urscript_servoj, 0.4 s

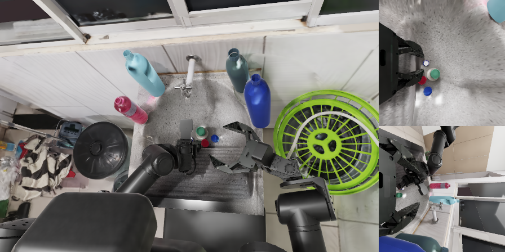R joints 28 -23 -3 -122 -12 6 56, 323 -85 160, 40 89 -23, 91 -41 -1, 95. L joints -9 6 -38 -83 51 45 59, 373 54 -132, 41 14 -90, 0 -99 -16, 41. Camera 150 -200 948, 26 23 -94, 6 -97 -22
servoj([0.4850, -0.4093, -0.0527, -2.1369, -0.2024, 0.0996, 0.9756]) # right
rq_move(0) # right
servoj([-0.1553, 0.1092, -0.6639, -1.4449, 0.8925, 0.7836, 1.0341]) # left
rq_move(144) # left

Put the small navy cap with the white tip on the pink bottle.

servoj([-0.2629, 0.1125, -0.7687, -1.2403, 0.9324, 0.6522, 0.9713]) # left
rq_move(150) # left
